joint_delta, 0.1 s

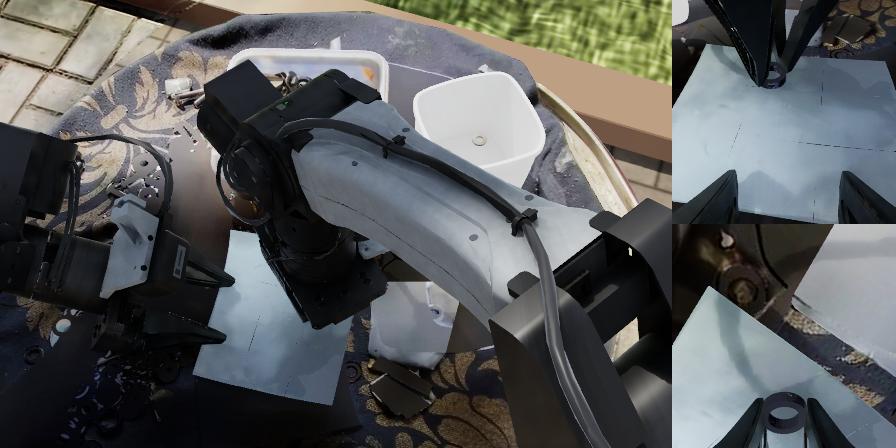R joints 42 133 109 -64 2 98, 343 -8 21, 5 -1 -100, -82 -56 -4, 21. L joints -13 117 53 0 61 63, 330 84 17, 2 -90 -44, -100 0 -5, 49. Camera 14 -54 699, 51 5 -86, 8 -100 -1

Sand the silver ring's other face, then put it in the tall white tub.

R460504493494458501494 L496516483494456502501
